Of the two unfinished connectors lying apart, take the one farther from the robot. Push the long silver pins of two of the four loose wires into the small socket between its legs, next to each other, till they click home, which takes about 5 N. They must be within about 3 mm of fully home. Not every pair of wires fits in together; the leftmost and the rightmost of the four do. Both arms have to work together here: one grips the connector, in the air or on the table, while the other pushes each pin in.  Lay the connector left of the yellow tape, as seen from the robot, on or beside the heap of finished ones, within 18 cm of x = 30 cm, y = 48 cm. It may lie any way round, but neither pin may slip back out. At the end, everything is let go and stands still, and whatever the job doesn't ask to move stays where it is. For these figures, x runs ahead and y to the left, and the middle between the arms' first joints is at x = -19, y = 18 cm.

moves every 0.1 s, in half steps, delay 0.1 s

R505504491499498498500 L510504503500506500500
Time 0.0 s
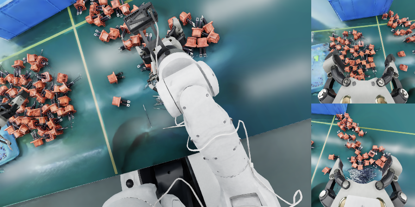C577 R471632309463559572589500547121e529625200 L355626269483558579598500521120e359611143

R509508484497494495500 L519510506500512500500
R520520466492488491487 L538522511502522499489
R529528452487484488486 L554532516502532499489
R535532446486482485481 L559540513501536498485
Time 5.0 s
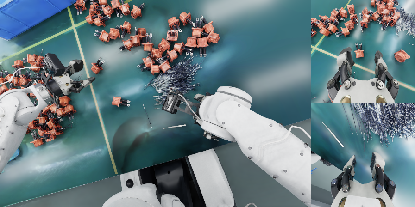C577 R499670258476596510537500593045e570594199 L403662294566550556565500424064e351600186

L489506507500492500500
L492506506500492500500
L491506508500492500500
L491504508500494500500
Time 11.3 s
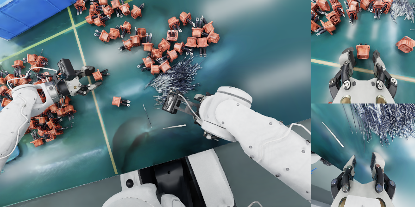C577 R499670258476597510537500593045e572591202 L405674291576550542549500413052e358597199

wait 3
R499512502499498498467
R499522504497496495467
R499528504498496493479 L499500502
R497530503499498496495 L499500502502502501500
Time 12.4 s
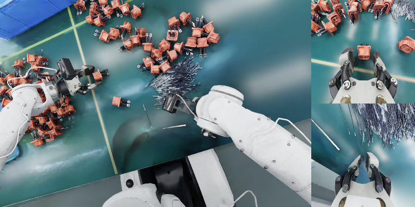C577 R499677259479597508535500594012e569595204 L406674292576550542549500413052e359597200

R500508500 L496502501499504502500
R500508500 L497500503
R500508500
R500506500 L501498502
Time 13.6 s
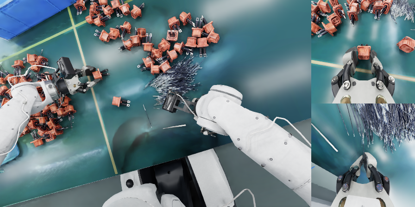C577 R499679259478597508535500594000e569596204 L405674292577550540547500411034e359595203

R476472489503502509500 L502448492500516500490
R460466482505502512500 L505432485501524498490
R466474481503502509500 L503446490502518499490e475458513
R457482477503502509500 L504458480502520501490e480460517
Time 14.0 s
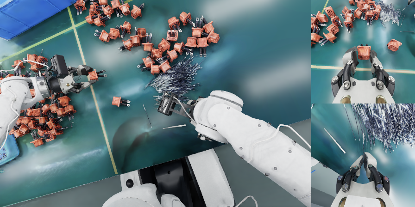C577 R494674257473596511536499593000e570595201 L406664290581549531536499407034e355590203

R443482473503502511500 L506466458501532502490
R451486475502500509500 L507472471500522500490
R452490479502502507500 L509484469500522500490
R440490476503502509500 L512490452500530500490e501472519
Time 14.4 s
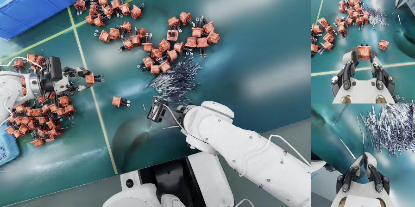C577 R485671253467594514538499593000e568598199 L408658283586549517519500402034e352584206

R449490476502500509500 L508494465500520500490e501472519
R448492478502502507500 L505500462499522502490
R440494478504502507500 L512500447500530500490
R449494476502500509500 L511500462500522500490
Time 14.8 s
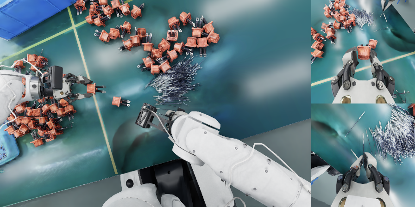C577 R474670248463591517540499592000e563603196 L410657274588548501501500400034e353580209

R450494479502500507500 L511502464500522500490
R438494477504502507500 L514502448501528498490
R448494478502502509500 L511500462500520500490e511480520
R448494478502500509500 L510502461500522500490e513478520
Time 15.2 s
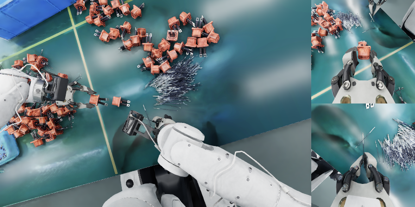C577 R464669244459589519540499591000e558608194 L413657265587547486484500401034e355579211

R437494479504502507500 L510504447501532502490
R447494480502502507500 L510504461500522500490
R453496484502500507500 L511500464501520498490
R450498487502502507500 L510504459500524500490
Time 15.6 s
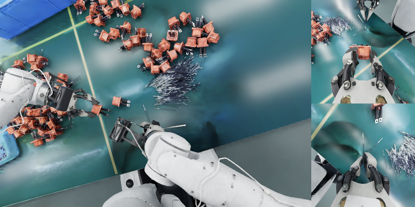C577 R454668240455587521542499591000e552613191 L415658256583547472468500405034e357576214

R448496485502502509500 L512502460500522500490
R469498493 L508500479500512500490
R476500497501500504500 L502498492e511488512
R474498503503502505500 Le511488512
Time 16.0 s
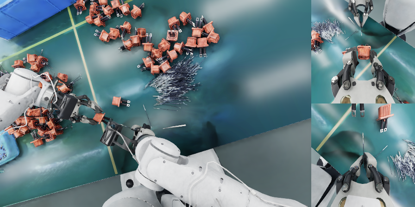C577 R446668238451584523542500591000e547616190 L417658250580547462457500410034e359575216

R475498501 L496502499
R479500500501500502500
R483500501501500502500
R483498501501502504500
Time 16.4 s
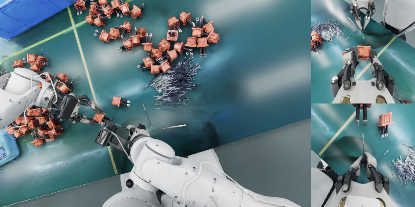C577 R441667238449583524543500590000e544618189 L417658250579547462456500410034e360574217

R483498501
R485500502
R487500502501500502500
R494500500 Le508492509
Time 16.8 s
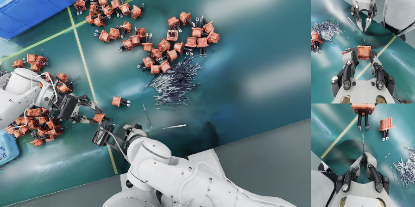C577 R438667238448581525544500590000e542619189 L417658250579547462456500410034e360574217

Le508492507
L496502499
hold
hold
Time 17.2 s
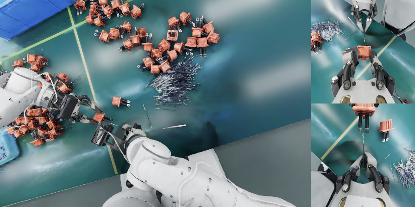C577 R438667239447581526544500590000e542619189 L417658250579548462456500410034e360573218

hold
hold
hold
hold
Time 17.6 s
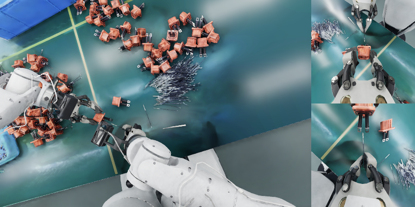C577 R438667238447581525544500590000e542619189 L416658250579548462456500410034e360573218

R496500501
R493500504500504500500
R485500508498508501500
R476500510497510503500
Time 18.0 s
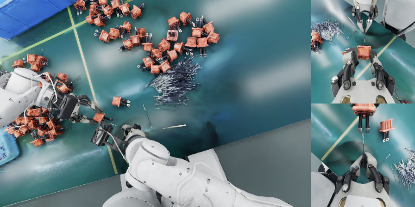C577 R437667238448581526545501589000e541619189 L417658250579548462456500410034e361573218

R473494513499506504500
R475490513
R476488516
R477490514
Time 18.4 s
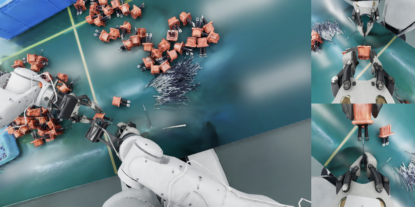C577 R432667240447581527549503587000e536622189 L417658250579548462456500410034e361573218

R484492512
R487492509
R487492509
R485492508
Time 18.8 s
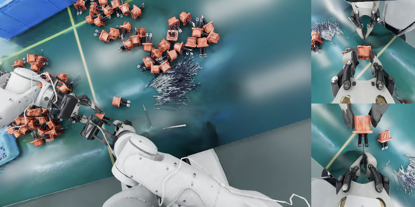C577 R429665242447581527549503587000e532623190 L417658250579548462456500410034e361573218

R489494507
R489494507
R488494507
R489492507
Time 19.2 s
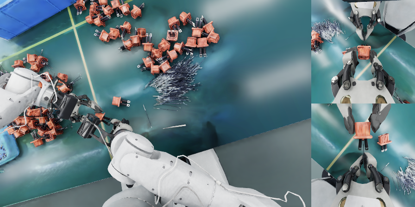C577 R427665243447581527549503587000e530624191 L416658250579548462456500410034e361573218

R492494506
R494494505
R497498503
hold
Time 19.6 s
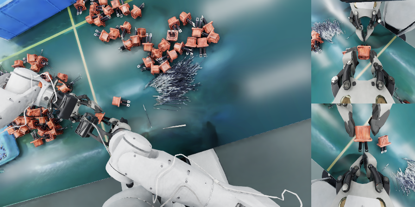C577 R426664244447581527549503587000e529624192 L416658250579548462456500410034e361573218

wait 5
R500498500500502500514
R500498500500502500512
R500498500500500500508
hold
hold
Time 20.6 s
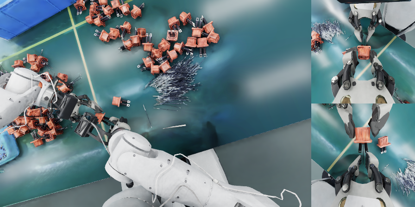C577 R426664244447580527549503587011e529624192 L417658250579547462456500410034e361573218

hold
R512492495498504499500
R523482492498506499500
R541480496495518496513
R552484499490530493513
R549488502488534492515
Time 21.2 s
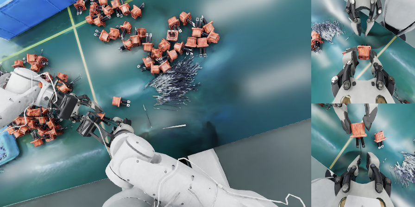C577 R432660244452582530557504582019e530623189 L417658250579547462456500410034e361573218

R544492505488534492509
R544500507488534492511
R543508509489536495507
R545520509489536495510
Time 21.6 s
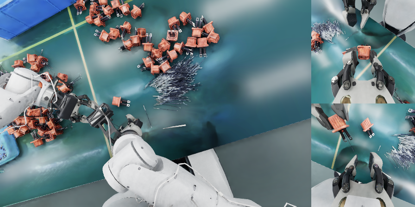C577 R442659245465587534576506564035e528623185 L417658250579547462456500410034e361573218

R544526507488532492507
R530522503492520493505
R520522502495514496500e485496473
R518524501495514496500e484494468
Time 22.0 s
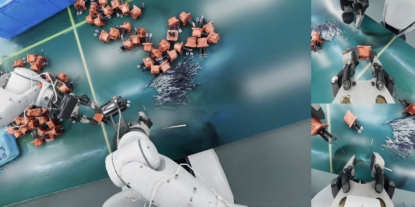C577 R449663247474590534587507548043e526623181 L417658250579547462456500410034e361573218

R519524499494512498500
R515520500496508499500
R513518498497508497500
R511516499497508497500e485496481
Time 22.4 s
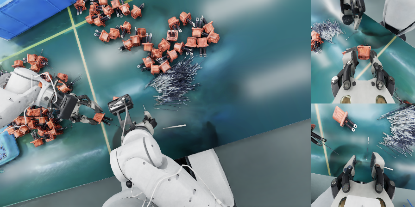C577 R452667248478592534591507542044e524622177 L417658250579547462456500410034e361573218

R511514499497506497500e484496478
R511516499496506499500
R511514499498506499500
R507510498
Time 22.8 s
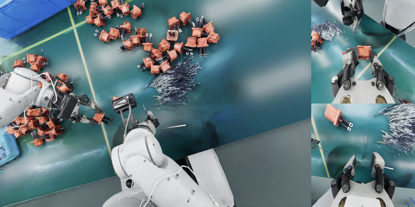C577 R453669248480592533592506538044e522622175 L417658250579547462456500410034e361573218

R503506497
R501504496
R501502496
R501502498
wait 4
R502514499497500495468
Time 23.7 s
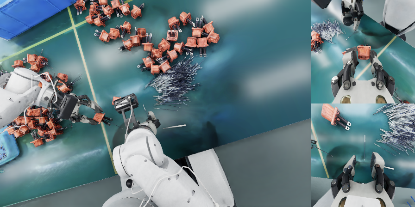C577 R454670248481592533593506537044e522622174 L417658250579547462456500410034e361573218

R505528497496500493468
R502530499497498495479
R500528500499498496495
R499522502e483498489
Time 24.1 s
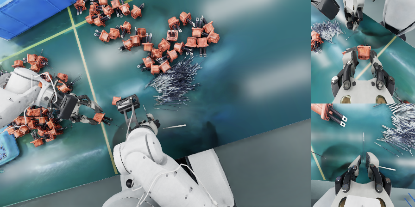C577 R455675247484594531593503537012e521622174 L417658250579547462456500410034e361573218

R499516502e482498484
R501512498
R502510499
R500506500
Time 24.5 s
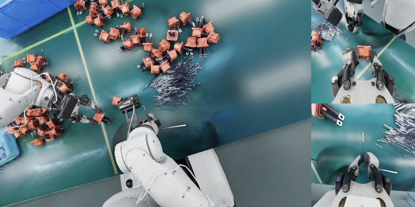C577 R455678247485594531593502537012e519622173 L417658250579547462456500410034e361573218

R498506499
R498506499e489496488
R498506499e486496485
R501506496498500499488
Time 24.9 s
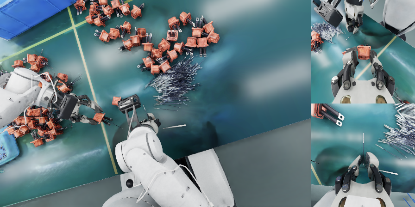C577 R455679248485594531593503537012e518621172 L417658250579547462456500410034e361573218

R503506497498500499488
R501506496
R499504496
R500504494
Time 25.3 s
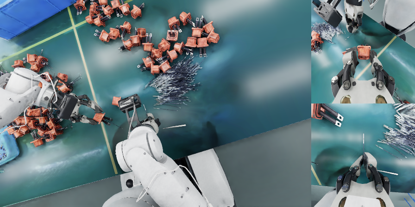C577 R455679248485594531593503537001e518621171 L417658250579547462456500410034e361573218

R499504496
R500496494502496501500
R500488494503490503500
R494472492507480506500
R492460493512476510500
R486462483514472510500
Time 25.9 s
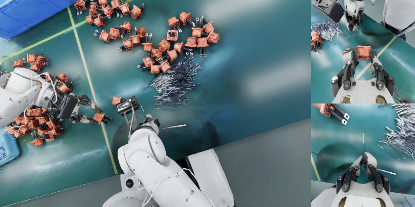C577 R454675247479592533589504545001e522620170 L417658250579547462456500410034e361573218

R484468476514470510500
R479476471513470512500
R478482468513470512500e545480488
R477488466512468510500
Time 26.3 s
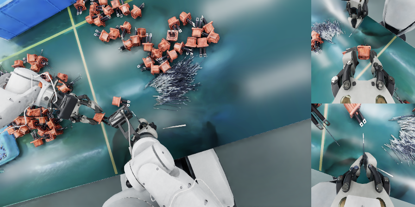C577 R450669243464586536577505563001e531617169 L417658250579547462456500410034e361573218

R474490467512470510500
R472492475514472510500
R471494479512474510500
R479496485507480506500
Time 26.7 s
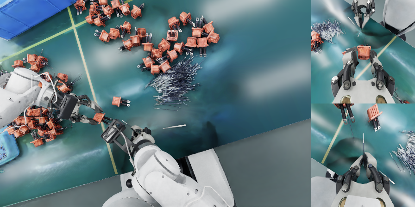C577 R444667238450579535562504578001e538614169 L417658250579547462456500410034e361573218

R483498495505486504500
R482498505505488504500
R482498503505490504500
R484498504505490504500
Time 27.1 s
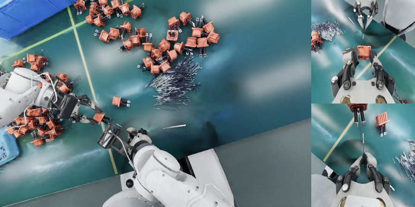C577 R441667237445577533554503584001e540615172 L417658250579547462456500410034e361573218

R485498502505490504500
R486498504505490504500
R489498503503492503500
R493498502
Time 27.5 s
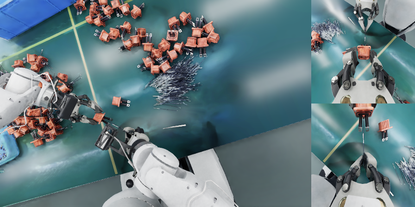C577 R438667237441574531549502587001e541615174 L417658250579547462456500410034e361573218

R498498501
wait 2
R495500503
R492500506
R486500511
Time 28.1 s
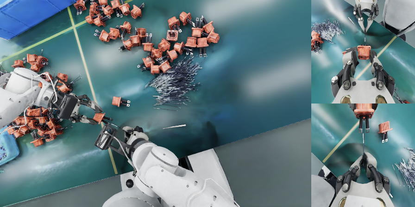C577 R437667238440574531548501588001e540616175 L417658250579547462456500410034e361573218

R480498513
R475494513
R475490513
R475488515
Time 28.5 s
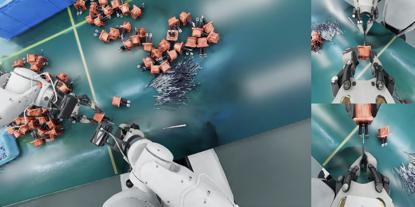C577 R434666240440574531548501588001e537618177 L417658250579547462456500410034e361573218

R477488514
R485490508
R488492507
R488492507
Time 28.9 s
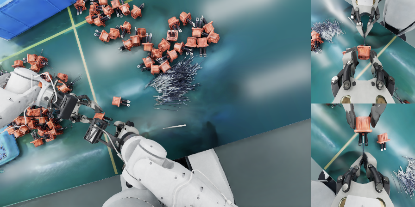C577 R430664242440574531548501588001e533620179 L417658250579548462456500410034e361573218

R485492508
R490494505
R490494505
R488492507
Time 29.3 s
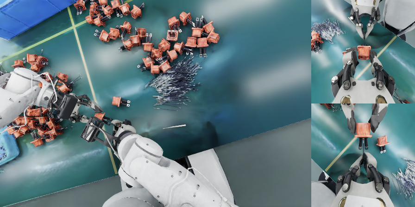C577 R428663243440574531548502588001e531621180 L417658250579548462456500410034e361573218

R489492507
R493494504
R495496503
hold
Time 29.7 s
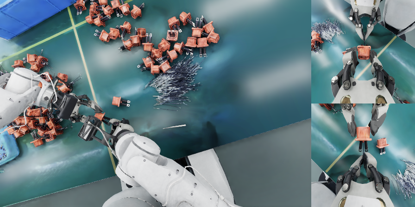C577 R427663244440574531547501588001e529622180 L417658250579548462456500410034e361573218

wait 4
R499498502500500500514
R500498500500500500512
R500498500500500500508
hold
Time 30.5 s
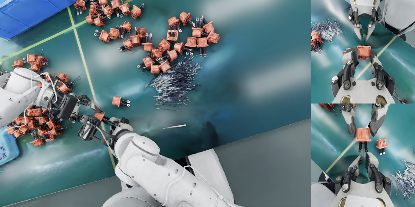C577 R426662244440574531547501588011e529622180 L416658250579548462456500410034e361573218

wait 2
R506496495
R510490495
R522480488500500500508 L491500502501494498490
R532474483500500500508 L482498503501490498490
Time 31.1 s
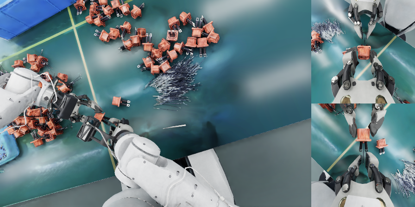C577 R427660244440574531547501588013e530622180 L416658250580547462457500410034e360572217

R538470478500500500513 L463494506501478498490
R540468479498500499509 L451490510499468496490
R542468477498500499514 L438488513500464494490
R542468479501500498509 L438488513502462494490
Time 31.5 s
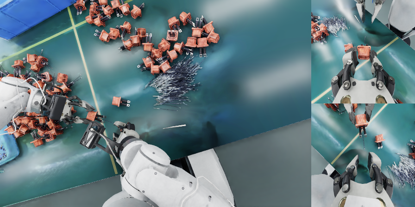C577 R434654240440573531547501588028e536618176 L409657252586545477473501404034e351571212

R525484485501500498505 L436490510500462494490
R510498495 L434492510500462494490e454488453
R504504499 L433496509501462496490e458488452
L429496508499464496490
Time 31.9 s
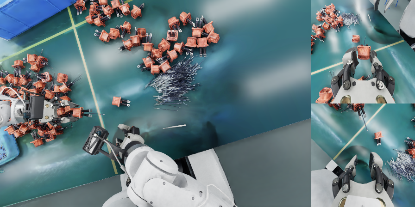C577 R438650237440574531547501588035e541616174 L396655255591541502501502400034e340569201

L428494512500462494490
L428498512501462496490
L426502509499462496490
L428504510500464494490
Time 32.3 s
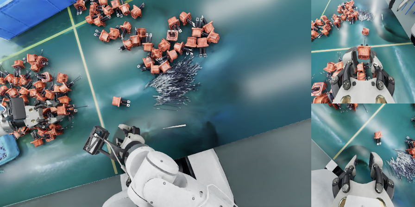C577 R439651237440574531547501588035e541615174 L382654257589538527528502404034e333568192

L455506503501478498490
L461512505500482500490
L460512509501480496490
L455516505501478498490
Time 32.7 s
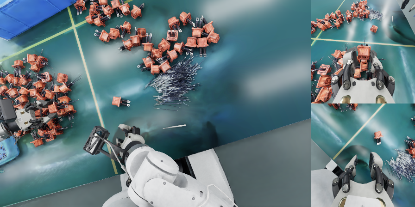C577 R439651237440574531547501588035e541615174 L372655259584535542544501410034e331569186

L470510502500486500490
L480512503500492500490
L484516506501492498490
L485518502500492500490
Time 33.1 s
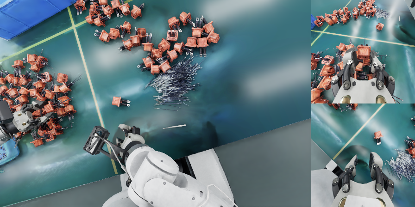C577 R439651237440574531547501588035e541615174 L367658260580534549553501415034e331571184

L487516500
L489510503500496500490
L493510504
L496512501
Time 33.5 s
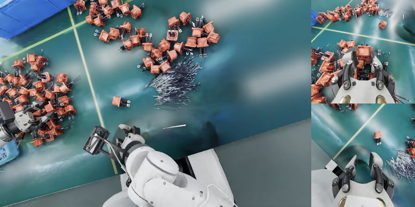C577 R439651237440574531547501588035e541615174 L365661260578534552555500417034e332574185

L496514501
L496510501
L498506501
hold
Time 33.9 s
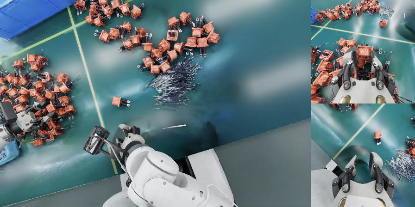C577 R439651237440574531547501588035e541615174 L364663260578534552556500417034e333576185

Le498504491
Le498504491
L496498501
hold
